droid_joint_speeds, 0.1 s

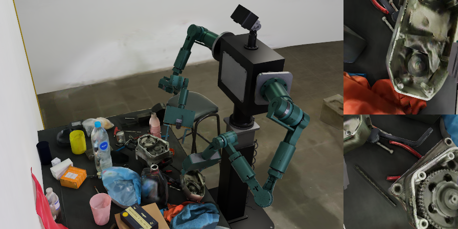R joints -60 92 47 -109 12 96 -5, 342 9 209, 37 44 -82, 91 -36 22, 80. L joints 55 59 -45 -121 -48 87 10, 336 227 181, 17 -46 -87, -99 -10 -14, 80. Camera 866 1413 1391, -28 -78 -56, -94 34 0

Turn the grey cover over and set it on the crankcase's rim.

[-0.05, 0.31, -0.41, 0.55, -0.16, -0.57, -0.28, 0.00, -0.43, -0.07, 0.22, 0.02, -0.54, 0.53, 0.45, 0.00]
